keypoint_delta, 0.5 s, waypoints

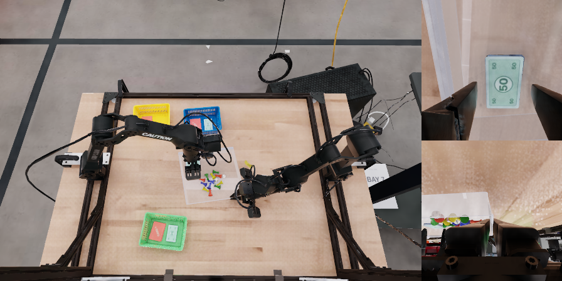R 79 1003 218, -77 63 -12, 13 -2 -99, 2. L -77 1010 359, 0 100 0, 10 0 -100, 45. Camera 1036, -1 91 41, 100 1 0

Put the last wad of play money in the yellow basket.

R500500500501500496499500505 L500510500497500517501500481
